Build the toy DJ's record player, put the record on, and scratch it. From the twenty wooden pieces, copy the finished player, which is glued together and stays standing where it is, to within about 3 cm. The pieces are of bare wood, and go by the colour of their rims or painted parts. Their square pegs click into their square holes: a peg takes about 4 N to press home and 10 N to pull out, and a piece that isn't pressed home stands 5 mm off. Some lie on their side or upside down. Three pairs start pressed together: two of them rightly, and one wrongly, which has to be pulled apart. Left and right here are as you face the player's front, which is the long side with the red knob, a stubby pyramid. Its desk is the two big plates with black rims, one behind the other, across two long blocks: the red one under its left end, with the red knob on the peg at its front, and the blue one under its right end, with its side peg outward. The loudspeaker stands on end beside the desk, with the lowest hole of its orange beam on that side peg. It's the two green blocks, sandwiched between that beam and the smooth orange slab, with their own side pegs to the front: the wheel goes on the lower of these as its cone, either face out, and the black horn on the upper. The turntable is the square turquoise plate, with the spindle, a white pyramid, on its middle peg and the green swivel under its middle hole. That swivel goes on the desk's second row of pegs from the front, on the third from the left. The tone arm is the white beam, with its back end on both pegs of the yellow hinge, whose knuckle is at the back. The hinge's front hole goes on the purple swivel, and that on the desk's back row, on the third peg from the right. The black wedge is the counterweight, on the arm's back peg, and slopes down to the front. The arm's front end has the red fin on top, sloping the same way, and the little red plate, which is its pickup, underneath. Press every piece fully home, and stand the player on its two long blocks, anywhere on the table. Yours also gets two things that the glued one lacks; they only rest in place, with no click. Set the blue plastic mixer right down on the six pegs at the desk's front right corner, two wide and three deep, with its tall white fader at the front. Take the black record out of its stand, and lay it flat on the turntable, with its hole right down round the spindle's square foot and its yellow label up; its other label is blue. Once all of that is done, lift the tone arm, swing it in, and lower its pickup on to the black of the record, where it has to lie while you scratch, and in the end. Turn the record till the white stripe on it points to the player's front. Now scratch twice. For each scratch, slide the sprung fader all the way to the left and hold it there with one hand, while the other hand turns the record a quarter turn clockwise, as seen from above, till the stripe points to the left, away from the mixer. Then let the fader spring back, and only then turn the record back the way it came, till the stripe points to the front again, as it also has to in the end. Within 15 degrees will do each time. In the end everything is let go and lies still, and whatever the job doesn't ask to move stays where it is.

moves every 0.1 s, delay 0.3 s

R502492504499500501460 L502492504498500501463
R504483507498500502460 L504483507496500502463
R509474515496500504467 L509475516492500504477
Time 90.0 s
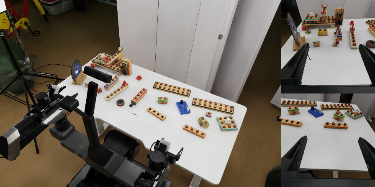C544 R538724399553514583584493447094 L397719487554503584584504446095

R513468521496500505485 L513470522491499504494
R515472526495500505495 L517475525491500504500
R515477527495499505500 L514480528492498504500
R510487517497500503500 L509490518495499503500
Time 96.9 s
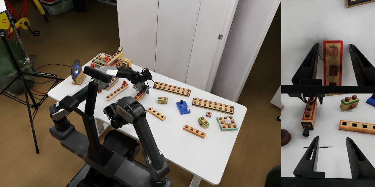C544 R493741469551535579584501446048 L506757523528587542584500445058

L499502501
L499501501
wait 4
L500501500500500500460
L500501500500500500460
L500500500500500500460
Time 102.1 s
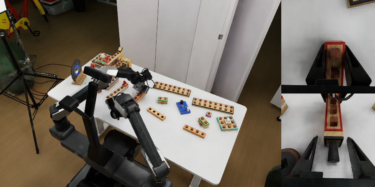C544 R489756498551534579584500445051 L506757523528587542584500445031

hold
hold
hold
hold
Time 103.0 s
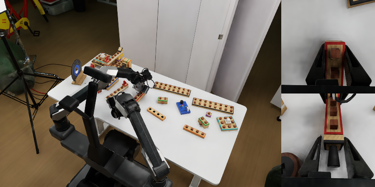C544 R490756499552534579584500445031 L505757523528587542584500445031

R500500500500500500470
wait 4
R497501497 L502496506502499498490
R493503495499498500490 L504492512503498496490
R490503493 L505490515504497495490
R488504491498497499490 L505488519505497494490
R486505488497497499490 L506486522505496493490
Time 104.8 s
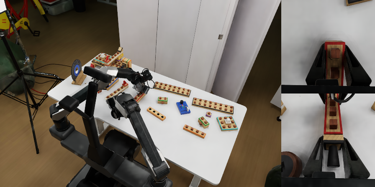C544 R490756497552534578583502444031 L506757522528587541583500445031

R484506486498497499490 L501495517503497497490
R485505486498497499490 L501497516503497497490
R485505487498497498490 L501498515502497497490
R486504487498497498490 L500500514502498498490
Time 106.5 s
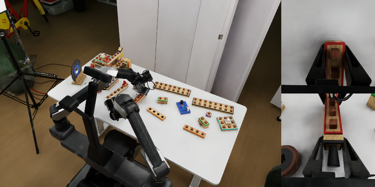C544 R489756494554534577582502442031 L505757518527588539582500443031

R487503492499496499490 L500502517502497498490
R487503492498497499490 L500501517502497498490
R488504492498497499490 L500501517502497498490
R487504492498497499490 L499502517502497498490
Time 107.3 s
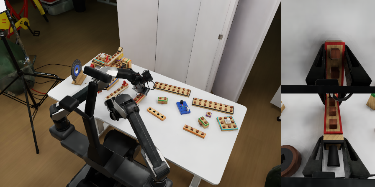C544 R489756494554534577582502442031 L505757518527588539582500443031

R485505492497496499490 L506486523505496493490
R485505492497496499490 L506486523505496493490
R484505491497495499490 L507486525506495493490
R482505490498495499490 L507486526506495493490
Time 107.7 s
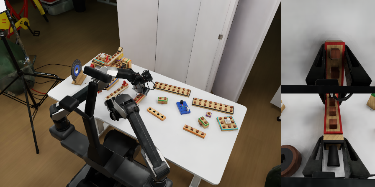C544 R489756494554534577582502442031 L505757518527588539582500442031

R490503494499497499490 L501492510502498497490
R495503495 L503494503
R495503495 L503494503502500498490
R495503495 L502495503
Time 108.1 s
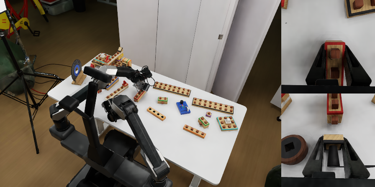C544 R484756492550535579584501446031 L507754526531584545584498447031

R496503495 L501495502
R496503495498498499490 L501495502501499499490
R496503496 L501495502
R497503496 L500497501
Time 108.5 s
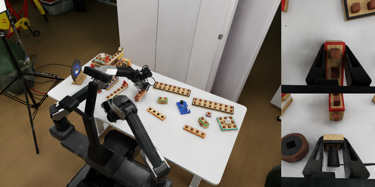C544 R484756491550535579584501446031 L508753527532583546584497447031

R497503497 L500497501
R497503497 L500497501
R497503497 L500497501
R498503497 L500498501
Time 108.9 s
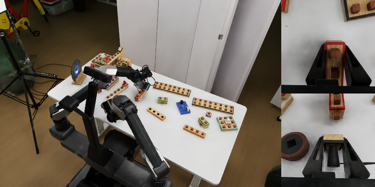C544 R483756491549535579585501447031 L508753527532583546585497447031

R499503498 L501498501
R499503498 L500499500
R500503499
R500503499
R500503499
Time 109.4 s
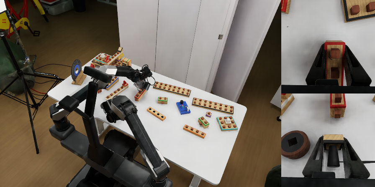C544 R483756491549535580585501447031 L508752527532582547585497447031

R500503499
R500502499
R500502499
R500497499 L498503497499500501490
R500491500 L496508495497500503490
R501488500 L496510493497500504490
R501485502 L497509494497500504490
R501482504503501502490 L498509494497501503490
R501481505504502502490 L499509494497501502490
R501481505504502502490 L498508494498501503490
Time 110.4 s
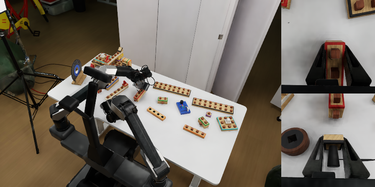C544 R483756489549538579586497449031 L506753526528585545586499448031

R500478506505502502490 L497508494498500503490
R500478506505501503490 L499507494498500502490
R500481506505501503490 L500505495
R501484505505502502490 L501504496
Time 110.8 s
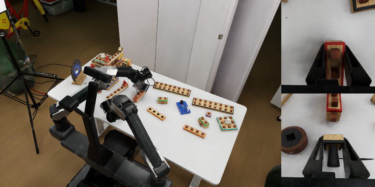C544 R483755489549539578586495449031 L505755525526587543586500448031

R501486505505502502490 L501503496
R501487505505502502490 L501503496
R501487505505502502490 L501503496
R501489505504501502490 L502503496
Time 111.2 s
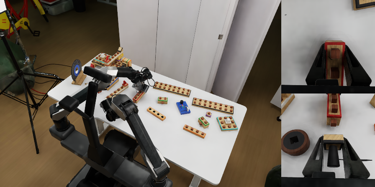C544 R483754489548538579586496449031 L504756525525587542586500449031

R500492503 L501502497
R501496502 L500501498
R501499501
hold
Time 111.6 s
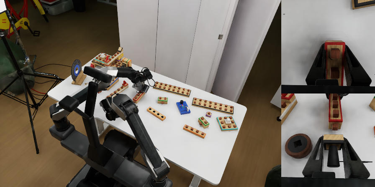C544 R482751490548536580586499448031 L505757524525587542585500448031

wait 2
L500501500500501500527
L500501500500501501527
L500500500500500501522
L501499501500500500505
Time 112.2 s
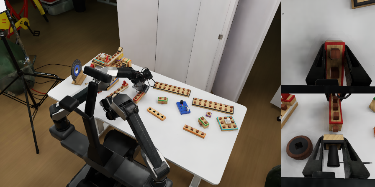C544 R482750490548536580585500448031 L505757524525587541585500448035

hold
hold
hold
R507498496494498499490 L499498500
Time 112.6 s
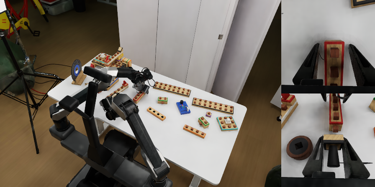C544 R482750490548536580585500448031 L505757524525588541585500448056

R513496492488497498490 L499496500
R520495486484496498490 L499489499
R521497482482495499490 L499482498
R523499476480496500490 L491475497499503501500
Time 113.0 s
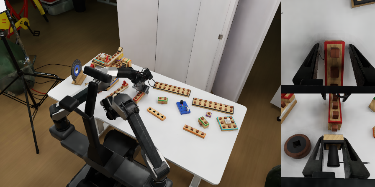C544 R485750489547542578587494450031 L505757524524588541585501448056

R523499473480496500490 L483471497498507504500
R522499471481496500490 L474475499496511507500
R521501470481497501490 L470481504494513508500
R519502469480497502490 L469488506493513508500
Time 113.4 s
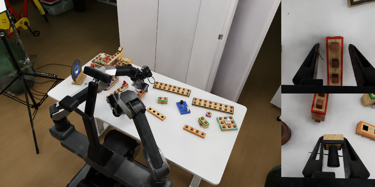C544 R493751480542562566590481461031 L501750521523590538582504442056

R517502469480497503490 L472493506493512507500
R514502471481498504490 L476497504493512506500
R512502473481499505490 L479498504493511505500
R508502478481499506490 L483498505494510504500
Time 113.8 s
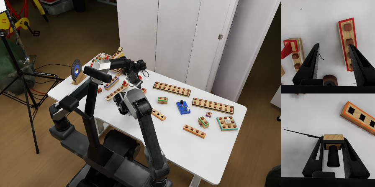C544 R500752468537579548592474472031 L491744522520595525567505426056

R505501483482499506490 L486498506495509503500
R501502487482500507490 L490499506496508501500
R499503489482501507490 L491504505496506501500
R498504492482501508490 L492505503496504501500
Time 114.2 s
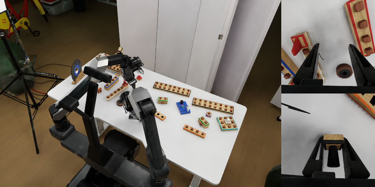C544 R503753458529592525595475482031 L484743523517598513553502415056

R496503494481501509490 L494506502497503501500
R496502496482502509490 L496508501
R495502496483503509490 L497508501
R495501496483504510490 L497507500
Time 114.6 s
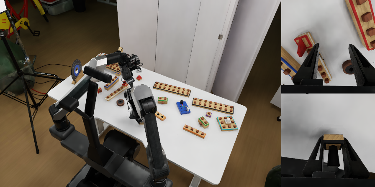C544 R502754453517598500598483487031 L482745524517598508546499411056

R495499496483504511490 L498504501
R496502497487504509490 L499502501
R497506498490503507490
R498507498494502504490 L499498501
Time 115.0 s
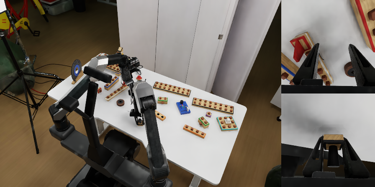C544 R499753451502597476599494486031 L481749524516598507546499411056

R500508500497501501490 L499498502
R499508500 L499498502
R499508499 L499498501
R499508498
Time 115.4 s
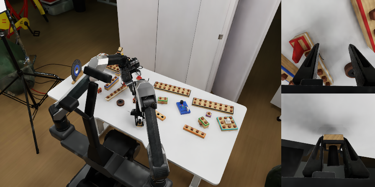C544 R499756451496594467599499484031 L481749524516598507546499411056

R499508498
R499506498
R499503498
R499501498
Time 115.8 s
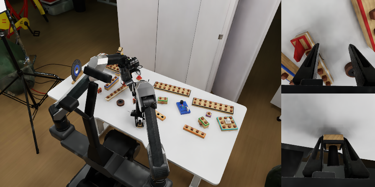C544 R499758451495595468599499484031 L481749524517598507546498411056

R499501499
R499501498
R499501498
hold
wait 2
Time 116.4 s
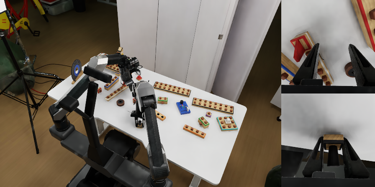C544 R499759451495594467599499483031 L481749524517598507546498411056

R500500500500500500540
R500500500500500500540
R500500500500500500540
R500500500500500500534
R500500500500500500519
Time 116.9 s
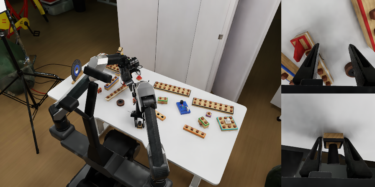C544 R499759451495594467599499483056 L481749524517598507546498411056

R500500500500500500508
hold
hold
hold
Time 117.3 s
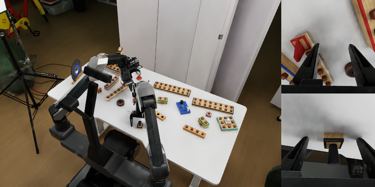C544 R499759451495594467599499483089 L481749524517598507546498411056

R500498500
R500496501
R500490503
R500484506
R504479514504500501500
R507478521507500502500
R513484529511500502500
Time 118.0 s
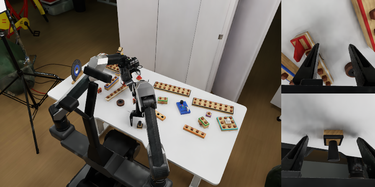C544 R499756451495594466599499483089 L481749524517598507546498411056

R516492534513499501500
R518496535513500500500
R519497535513500500500
R520496534513500500500
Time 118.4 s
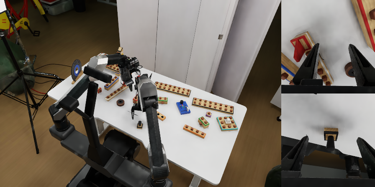C544 R502750460493597477599503485089 L481749524517598507546498411056

R521495533513500500500
R523494532513500499500
R524493532513500498500
R525492531513500498500
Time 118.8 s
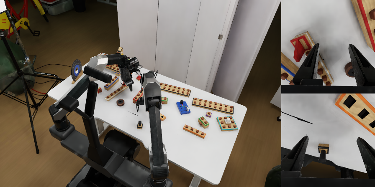C544 R509749473493600494599506487089 L481749524517598507546498411056

R525491530513500498500
R525490527512501497500
R525490525511501497500
R522491521509500497500
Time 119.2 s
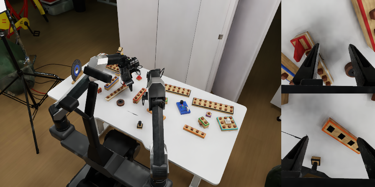C544 R518746485495599511599506489089 L481749524517598507546498411056

R520492518508501497500
R517493515507501498500
R515494513506500498500
R513495511505500498500
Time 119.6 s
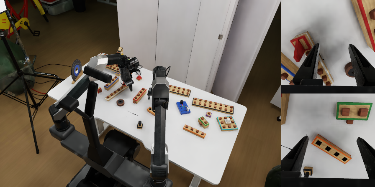C544 R527743493499597523599504489089 L481749524517598507546498411056

R512496510505501498500
R510496508504501498500
R509497506503500498500
R508498506503500499500
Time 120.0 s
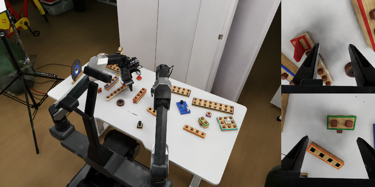C544 R531742497501595530599503489089 L481749524517598507546498411056

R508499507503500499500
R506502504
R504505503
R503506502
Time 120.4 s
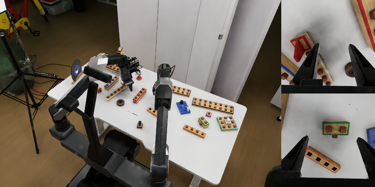C544 R534741499503594533599501489089 L481749524517598507546498411056

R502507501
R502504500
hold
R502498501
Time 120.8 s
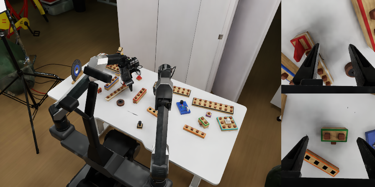C544 R535744501503594534599501489089 L481749524517598507546498411056

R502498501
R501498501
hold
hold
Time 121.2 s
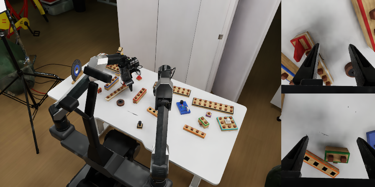C544 R535744500503594533599501489089 L481749524517598507546498411056

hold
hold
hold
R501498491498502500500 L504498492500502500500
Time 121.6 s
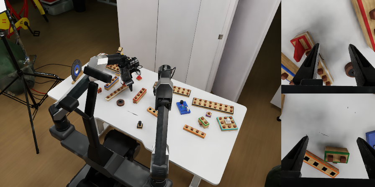C544 R535744501503594534599501489089 L481749524517598507546498411056

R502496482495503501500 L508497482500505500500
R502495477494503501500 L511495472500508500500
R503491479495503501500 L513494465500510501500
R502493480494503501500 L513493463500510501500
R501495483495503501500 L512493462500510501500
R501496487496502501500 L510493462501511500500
